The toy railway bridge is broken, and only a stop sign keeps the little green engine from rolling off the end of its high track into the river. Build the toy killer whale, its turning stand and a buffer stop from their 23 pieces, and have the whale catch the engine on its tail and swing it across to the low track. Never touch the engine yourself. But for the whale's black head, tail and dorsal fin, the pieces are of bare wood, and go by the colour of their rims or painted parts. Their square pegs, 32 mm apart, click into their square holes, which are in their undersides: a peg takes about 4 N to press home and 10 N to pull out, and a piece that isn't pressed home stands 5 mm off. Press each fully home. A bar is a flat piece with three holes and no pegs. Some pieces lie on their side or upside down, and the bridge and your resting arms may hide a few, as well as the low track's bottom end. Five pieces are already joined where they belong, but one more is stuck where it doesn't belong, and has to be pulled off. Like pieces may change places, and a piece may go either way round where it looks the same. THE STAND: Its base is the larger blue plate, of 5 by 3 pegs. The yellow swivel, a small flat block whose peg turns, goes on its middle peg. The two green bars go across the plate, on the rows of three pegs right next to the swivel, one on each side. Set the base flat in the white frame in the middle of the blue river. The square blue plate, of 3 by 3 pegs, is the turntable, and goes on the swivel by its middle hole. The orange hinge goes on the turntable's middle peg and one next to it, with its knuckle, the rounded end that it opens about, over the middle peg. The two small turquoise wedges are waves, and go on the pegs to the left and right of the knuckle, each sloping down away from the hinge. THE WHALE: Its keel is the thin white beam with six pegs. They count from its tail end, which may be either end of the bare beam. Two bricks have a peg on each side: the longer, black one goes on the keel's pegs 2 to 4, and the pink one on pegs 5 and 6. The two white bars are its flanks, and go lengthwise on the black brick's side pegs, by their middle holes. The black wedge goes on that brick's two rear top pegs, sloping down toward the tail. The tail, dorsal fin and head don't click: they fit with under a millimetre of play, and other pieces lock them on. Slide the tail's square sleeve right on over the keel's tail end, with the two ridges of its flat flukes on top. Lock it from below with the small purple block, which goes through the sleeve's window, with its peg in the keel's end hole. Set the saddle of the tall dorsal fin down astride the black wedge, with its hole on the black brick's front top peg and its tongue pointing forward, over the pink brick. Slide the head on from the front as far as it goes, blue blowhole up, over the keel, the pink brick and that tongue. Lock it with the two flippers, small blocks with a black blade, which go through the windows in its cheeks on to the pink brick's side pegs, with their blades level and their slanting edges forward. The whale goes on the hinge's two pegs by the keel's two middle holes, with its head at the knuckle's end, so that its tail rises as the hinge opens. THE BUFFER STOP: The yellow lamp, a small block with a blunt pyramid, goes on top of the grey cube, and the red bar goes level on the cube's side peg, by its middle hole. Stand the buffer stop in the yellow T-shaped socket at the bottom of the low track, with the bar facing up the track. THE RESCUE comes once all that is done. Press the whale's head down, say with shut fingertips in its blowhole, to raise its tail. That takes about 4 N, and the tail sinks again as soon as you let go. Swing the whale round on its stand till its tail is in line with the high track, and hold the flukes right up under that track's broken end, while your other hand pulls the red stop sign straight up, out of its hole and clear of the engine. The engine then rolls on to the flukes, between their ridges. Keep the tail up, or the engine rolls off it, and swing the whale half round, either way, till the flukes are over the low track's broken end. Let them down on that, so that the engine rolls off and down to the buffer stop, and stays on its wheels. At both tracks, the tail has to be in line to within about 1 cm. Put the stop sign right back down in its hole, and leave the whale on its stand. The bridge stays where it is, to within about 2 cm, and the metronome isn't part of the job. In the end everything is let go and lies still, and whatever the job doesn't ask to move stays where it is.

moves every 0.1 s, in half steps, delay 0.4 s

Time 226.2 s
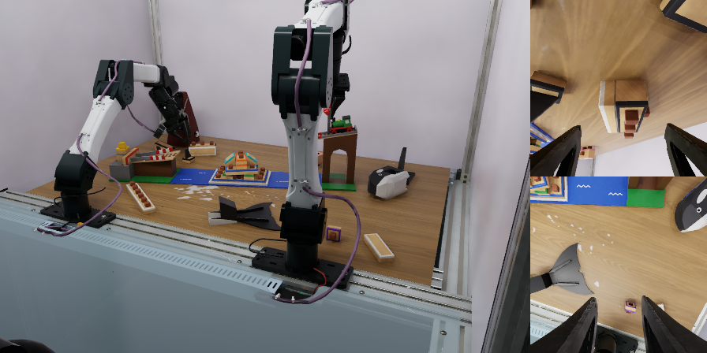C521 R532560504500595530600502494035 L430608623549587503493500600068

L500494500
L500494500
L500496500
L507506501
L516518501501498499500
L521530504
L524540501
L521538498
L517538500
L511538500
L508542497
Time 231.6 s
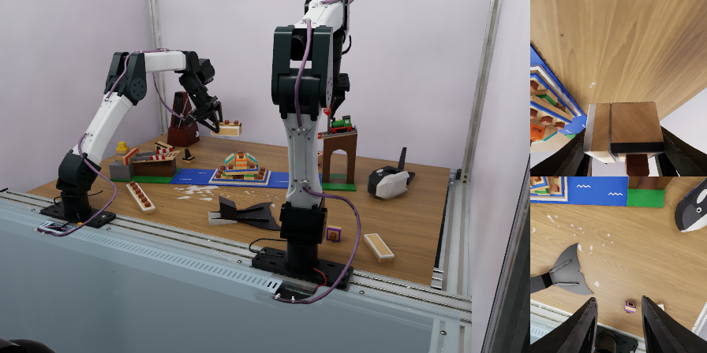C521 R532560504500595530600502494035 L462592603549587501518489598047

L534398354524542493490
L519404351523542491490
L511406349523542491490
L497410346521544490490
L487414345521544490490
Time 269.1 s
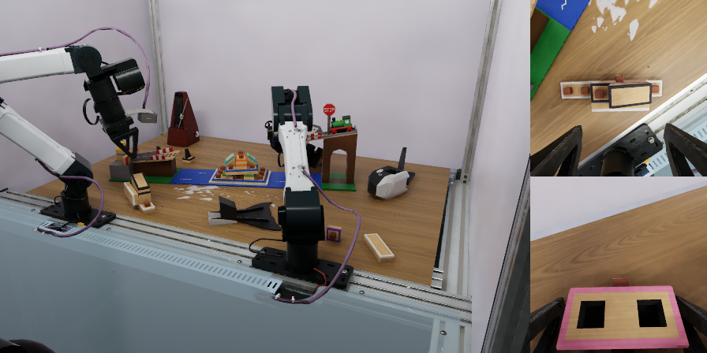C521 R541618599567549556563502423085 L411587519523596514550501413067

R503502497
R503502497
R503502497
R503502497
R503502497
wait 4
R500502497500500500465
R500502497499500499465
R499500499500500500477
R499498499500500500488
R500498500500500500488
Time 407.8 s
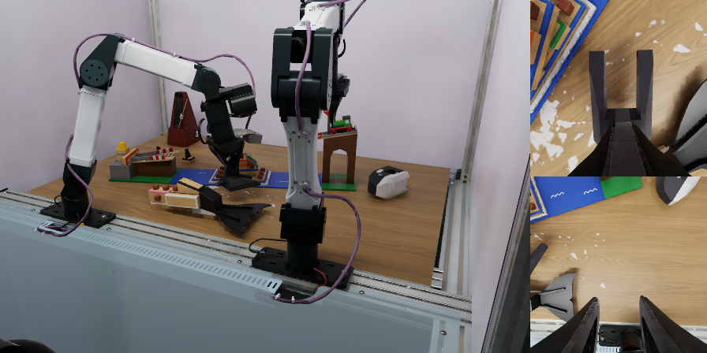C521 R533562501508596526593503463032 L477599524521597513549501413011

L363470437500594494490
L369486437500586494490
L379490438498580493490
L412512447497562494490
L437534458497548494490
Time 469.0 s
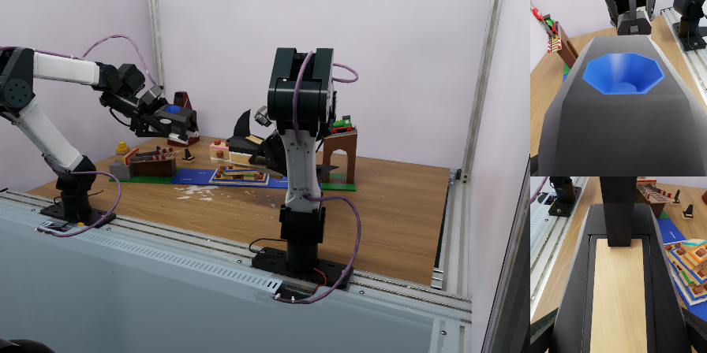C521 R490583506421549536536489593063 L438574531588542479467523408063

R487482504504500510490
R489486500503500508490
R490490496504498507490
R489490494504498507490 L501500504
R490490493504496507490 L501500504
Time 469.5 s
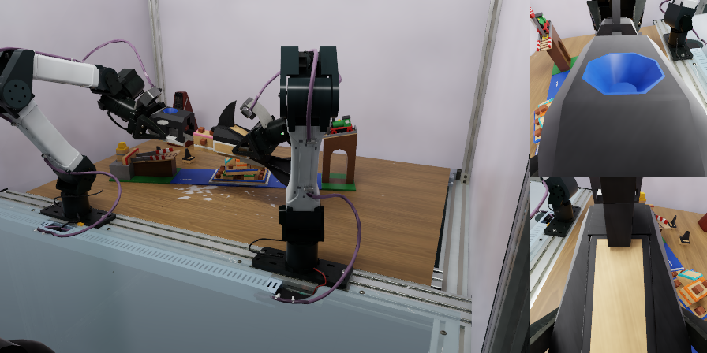C521 R481579513417542537534486593063 L437575527588540474466514407063

R491486494506496506490 L501500504
R494482494507496504490 L501500504
R494484494506496503490 L501500504
R496490493 L501498504
R496496496 L501498504
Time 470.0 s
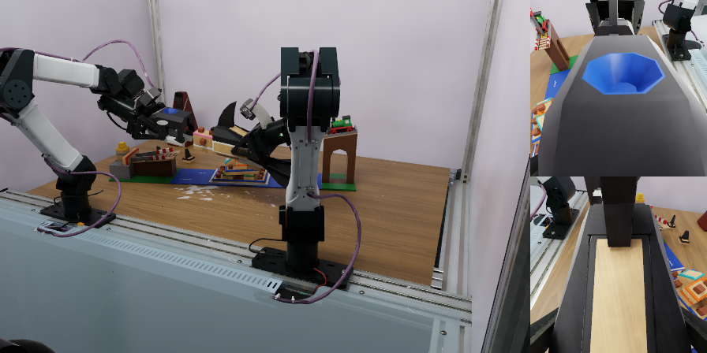C521 R481580513417541537536488593063 L437575527588540473466513407063

L500498503
L500498503
L500498503
L500498503
L500498503
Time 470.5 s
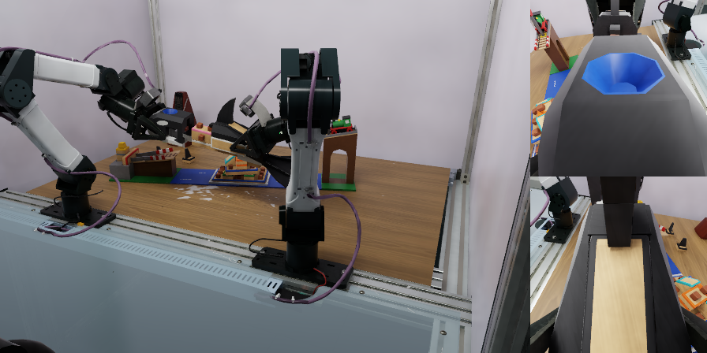C521 R480578513415538537534485593063 L437575527588540473465513407063

L500498503
hold
hold
hold
hold
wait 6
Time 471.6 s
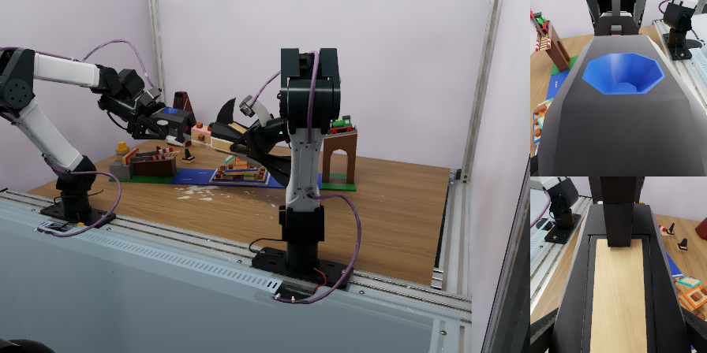C521 R480578512415538537534486593063 L437575527588540473465514407063

hold
L504500501
L507500501
L510500501
L511500500
L513500498
L514502497
L514502497499502501490
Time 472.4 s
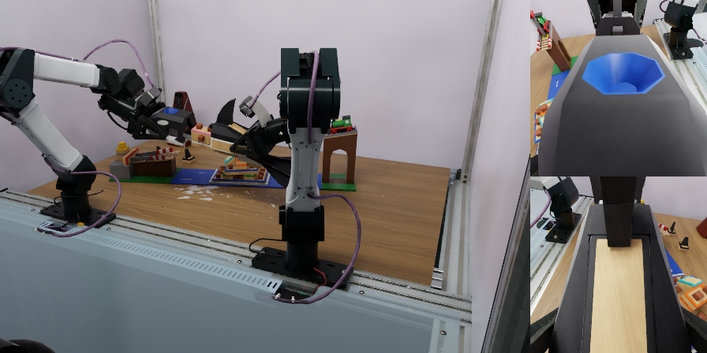C521 R480578512415538537534486593063 L438575528588540474466515407063

L513504498
L510506498
L507504498
L506504497
L504504496
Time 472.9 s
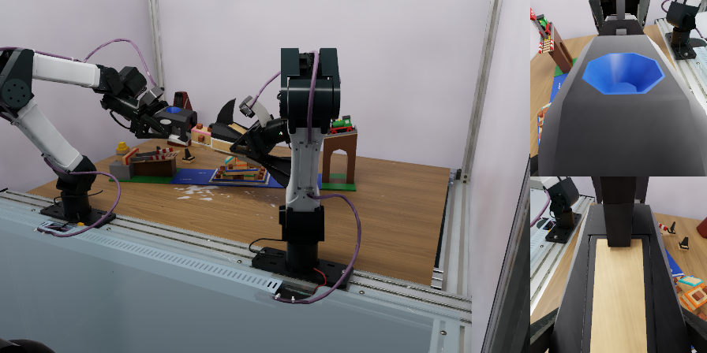C521 R480578512415538537534486593063 L439574528588540474466517408063

L504504496
L503504497
L501504499
L500504500
L499504499
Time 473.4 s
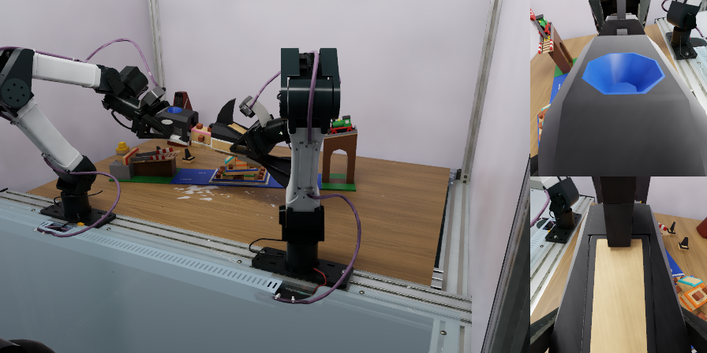C521 R480578512415538537534486593063 L440574528588540474465517408063

L499504499
L499504499
hold
L499504499
L499504499
L500504497
L500504497
L500504497
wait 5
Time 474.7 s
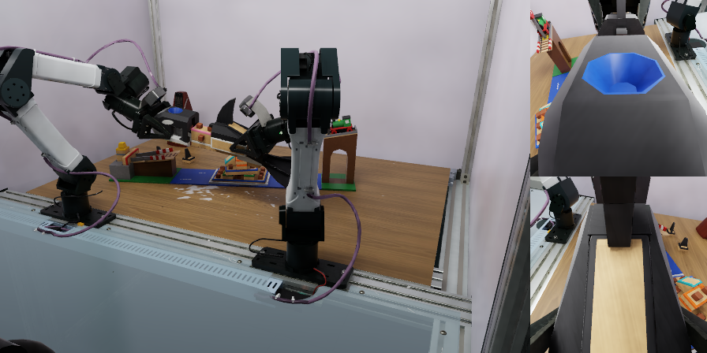C521 R480578513415538537534486593063 L440575528588540474465515407063

L497500503
L494500506
L492500509
L492500509
L489498511
L489494509
L493490504
L500484500
L506480497
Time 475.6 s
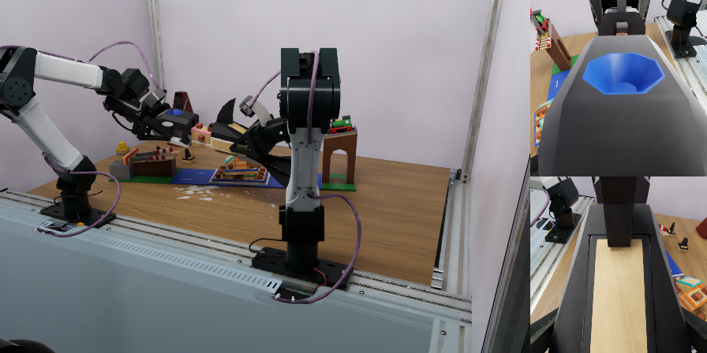C521 R480578513415538537534486593063 L440576529587541474465515407063

L510480496
L513480496
L514482497
L510484498
L504486501
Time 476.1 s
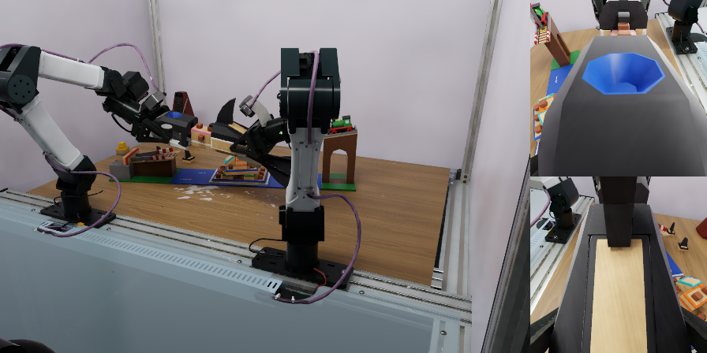C521 R480578513415538537534486593063 L439578530587542474465514407063

L501488501
L500490500
L500490500
L500490500
L500492500
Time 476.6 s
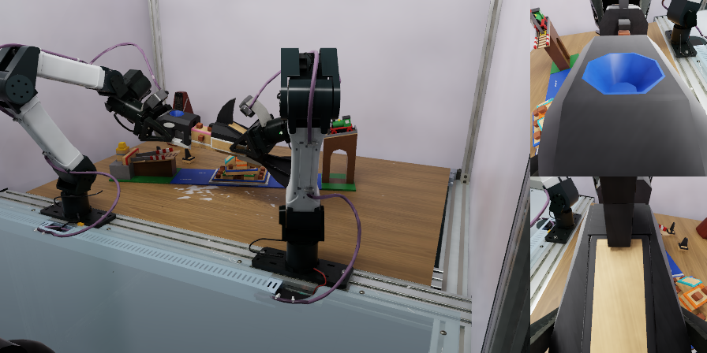C521 R480578513415538537534486593063 L441577529587541473465514408063

L500494500
L500496500
L500496500
hold
hold
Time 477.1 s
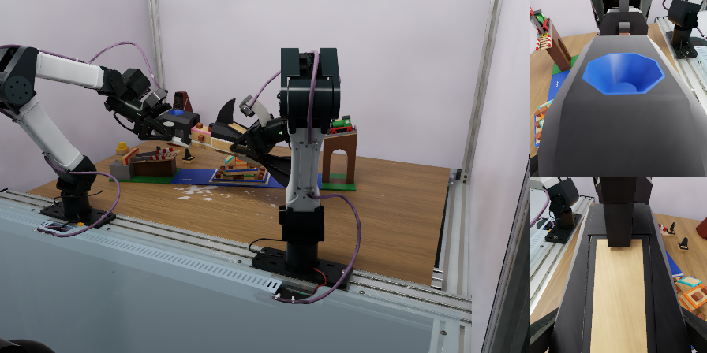C521 R480578513415538537534486593063 L441576529588541474465515407063

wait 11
L496500501
L492500503
L487500504
L484500504
L490502502
L500504497
L506506494
L508506494
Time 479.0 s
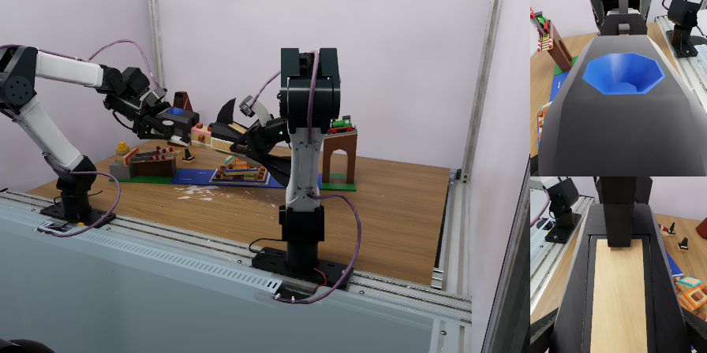C521 R480578513415538537534486593063 L440575529587541474465516408063

L510506496
L511506497
L510508498
L506510500
L503512500
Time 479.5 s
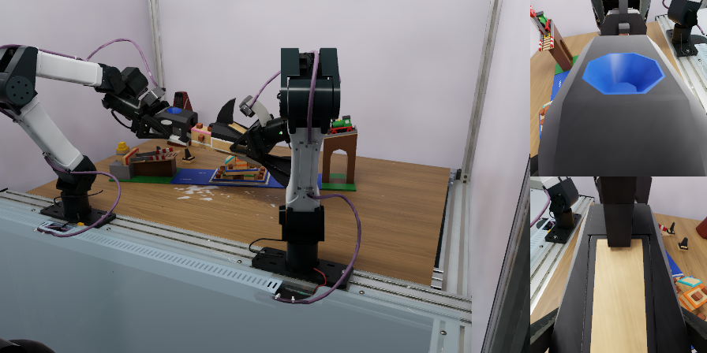C521 R480578513415538537534486593063 L440575529587541474465517408063

L501514501
L500514500
L500514500
L499514499
L499510499
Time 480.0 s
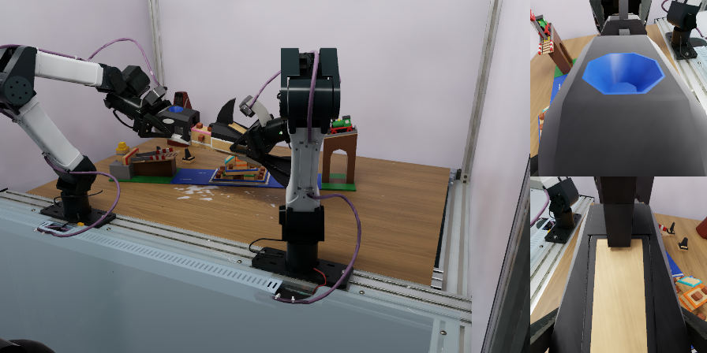C521 R480578513415538537534486593063 L441574529588540474465517408063

L500506500
hold
hold
hold
hold
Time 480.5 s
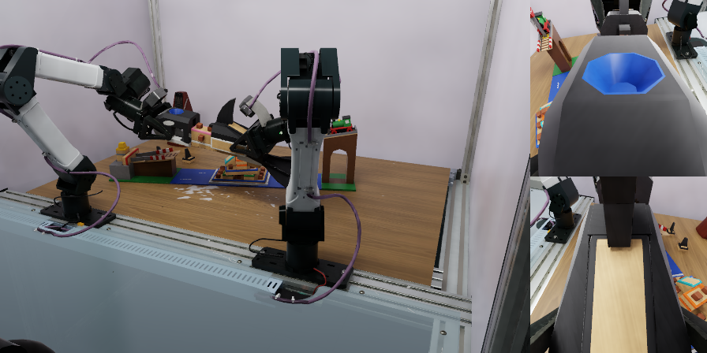C521 R480578513415538537534486593063 L441576529588540474465515407063

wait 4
L496500501
L492500503
L487500504
L484498504
L489496503
L499494499
L506490497
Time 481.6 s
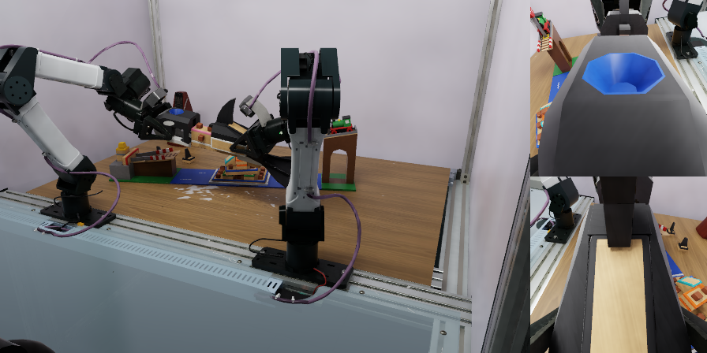C521 R480578513415538537534486593063 L441576529588540474465516408063

L510490496
L511490497
L513490498
L508492500
L504494501
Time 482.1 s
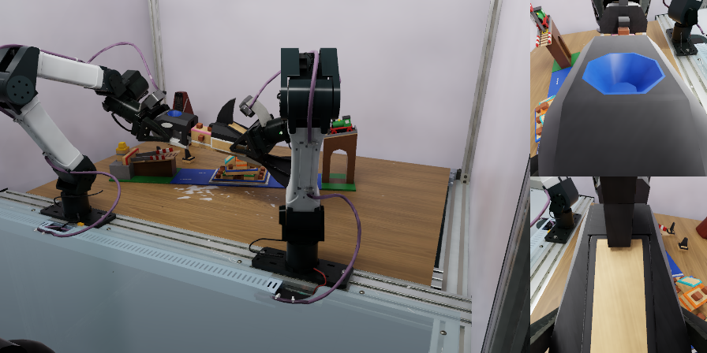C521 R480578513415538537534486593063 L439577529587541474466515407063

L500496503
hold
hold
hold
L497496503501502499490
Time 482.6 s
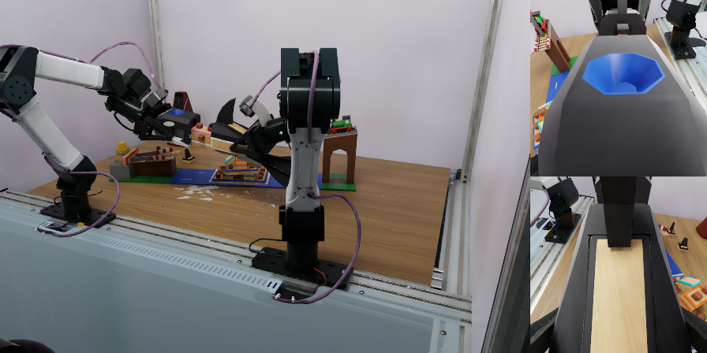C521 R480578513415538537534486593063 L441576529587540473465515408063

L493496504
L489494503500506497490
L484492504500508497490
L492488503499508496490
L500482497500508494490
L506480491498506493490
L508482491497506494490
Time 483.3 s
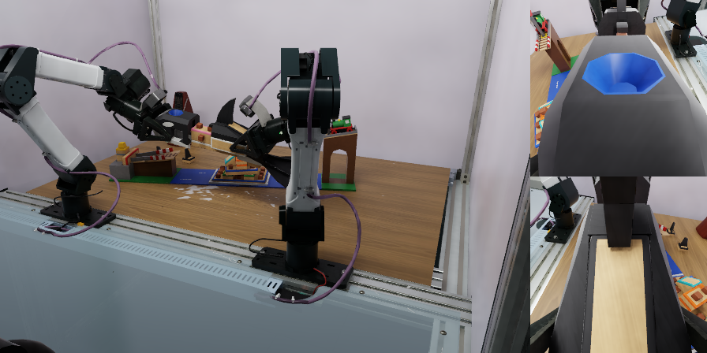C521 R480578513415538537534486593063 L440577529587541473464515408063

L510482493498504493490
L511482494498504493490
L508482497498502493490
L506484497497502494490
L504486496
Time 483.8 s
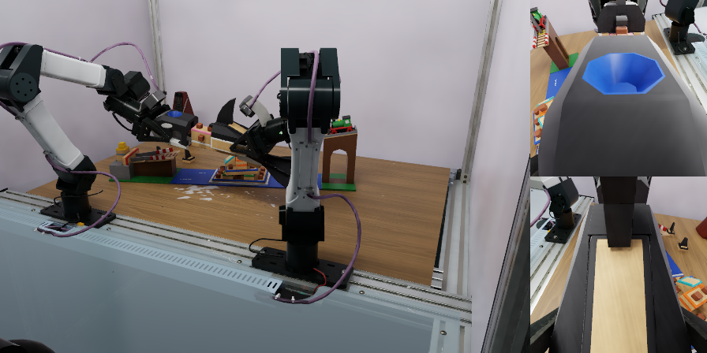C521 R480578513415538537534486593063 L440577529586542472463515408063

L504488496
L503488497
L501488496
L501490496
L501492499
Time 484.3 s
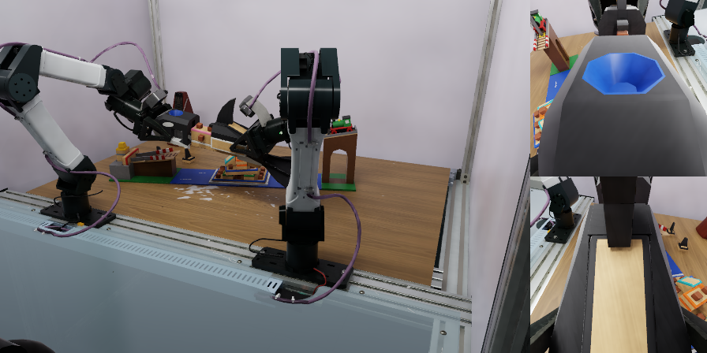C521 R480578513415538537534486593063 L440577529587541472463515408063

L501494499
L500494500
hold
hold
hold
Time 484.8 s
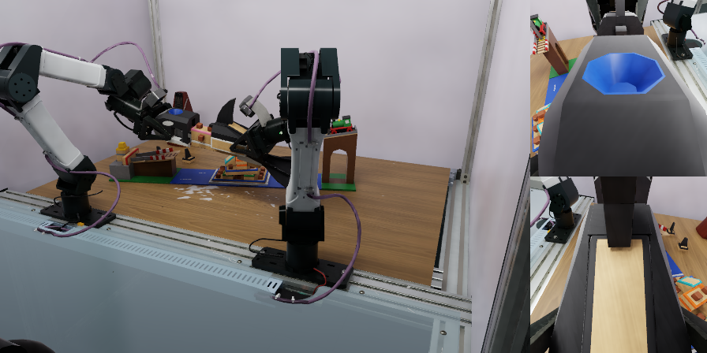C521 R480578513415538537534486593063 L441576529587539470462515408063

hold
hold
hold
hold
hold
hold
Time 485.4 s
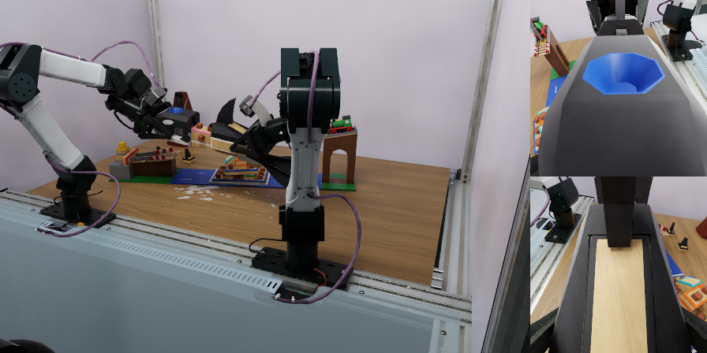C521 R480578513415538537534486593063 L441575529587538470462515409063

hold
L503502500501502501490
L506504500501504501490
L510504498
L511508497
L513510498
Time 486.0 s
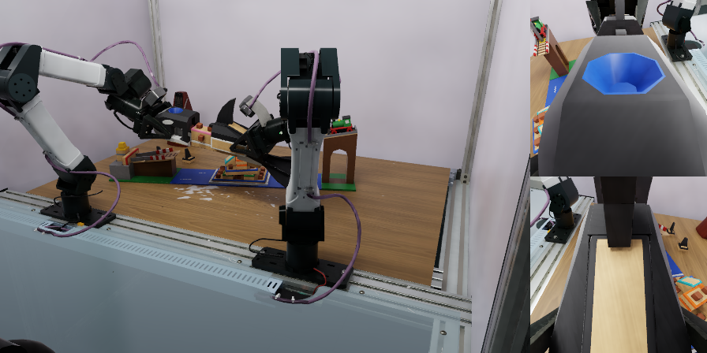C521 R480578513415538537534486593063 L441575529587539470462515409063

L514512503
L510512507
L507514507
L503516508501496504490
L503516508501496504490
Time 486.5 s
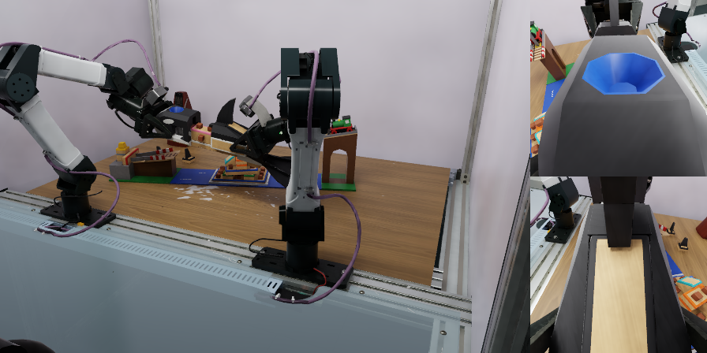C521 R480578513415538537534486593063 L442574527587538468460516410063

L503516508501496504490
L503518508501496504490
L500518508501496504490
L500518506500496506490
L499516504
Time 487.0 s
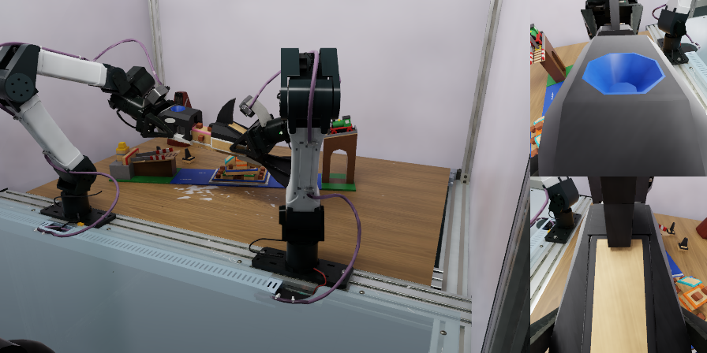C521 R480578513415538537534486593063 L443573527587538467459516410063

L500510503
L500506503
hold
hold
hold
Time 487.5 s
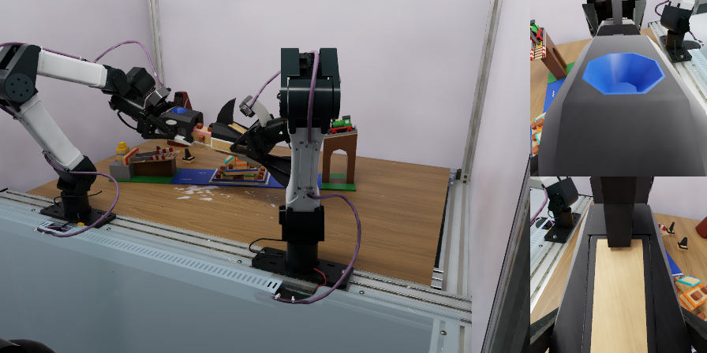C521 R480578513416539537534486593063 L443575528587539469461516409063

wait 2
L500504503
L499506504499502499490
L501506504
L503504500
R499496496 L503502497
R499496496 L504500496
R499496496 L508500494
R499496496 L511500494
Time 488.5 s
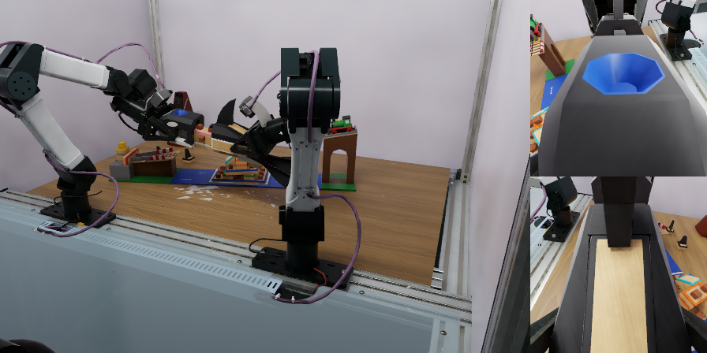C521 R480579513416539538535486593063 L444576528586540469460514409063

R499496496 L515500493
R497496497 L515500493
R497496497 L510500496
R497496497 L506498500
R499496499
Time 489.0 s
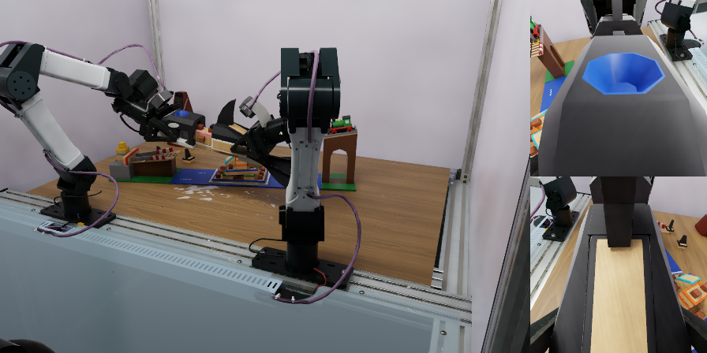C521 R480579513416539538535486593063 L445577528586539468460515410063

R499496499
R499496499
R499496499
R499498499
R499498499
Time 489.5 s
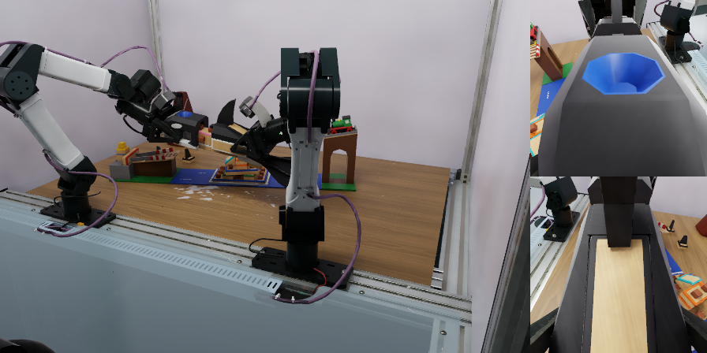C521 R480579513416539537535486593063 L447577527586538467459514410063

hold
hold
hold
hold
R497496497 L506500500501500496490
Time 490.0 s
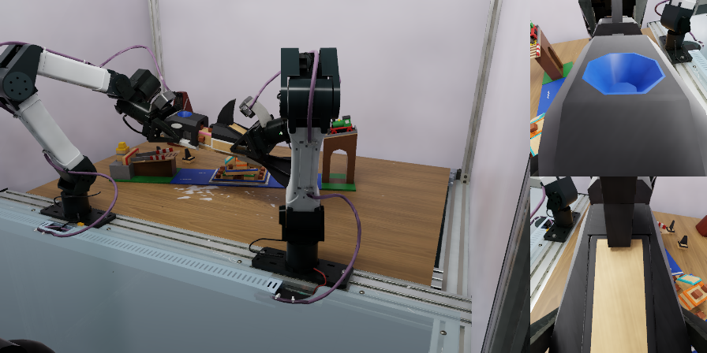C521 R480579513416539537535486593063 L447577527586539467459514410063

R496494499503496503490 L513502498498502493490
R494494497 L518500496500502497490
R494494497 L521500495503500503490
R494494497 L523500494501498501490
R494494497 L521502495500496500490
R494494497 L523504497501500499490
R493494499 L523504497500506500490
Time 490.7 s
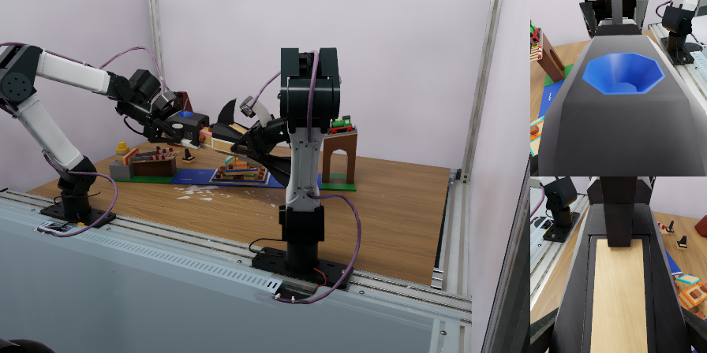C521 R481578513416539538535486593063 L448577526587537468460515410063

R493494499 L524504495500504497490
R493496499 L525504494499504496490
R491492497 L528500491501502499490
R491492497 L527500490503502503490
R491494497 L527502490501500501490
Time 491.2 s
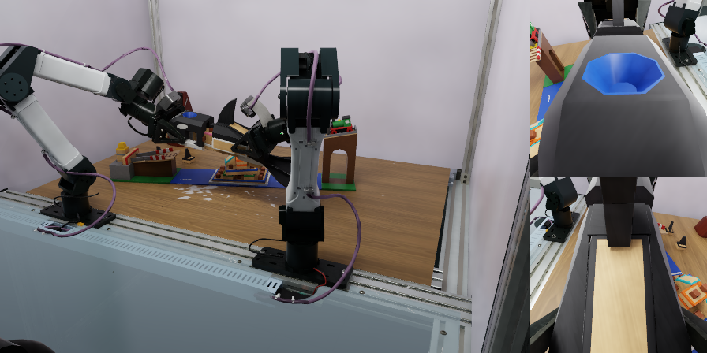C521 R481578513416539538535486593063 L451577525587538469461515409063

R491494497 L527502490500498497490
R489488497504494504490 L523498491501504496490
R486484497507492504490 L518498493501510496490
R487486496507492504490 L513498496500510494490
R487486496507494504490 L513498496498508493490
